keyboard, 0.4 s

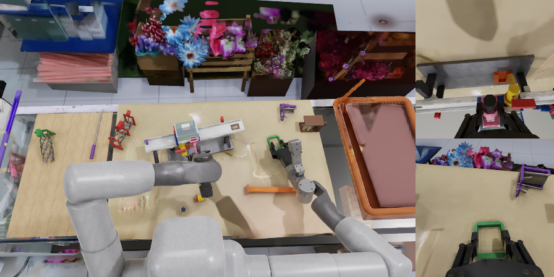R 291 1092 454, -22 38 90, 97 -2 24, 36. L -45 993 370, -12 87 48, -97 -1 -24, 22. Camera 1125, -1 92 40, 100 1 0

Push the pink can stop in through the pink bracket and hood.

L> f1 s1 k1 x22
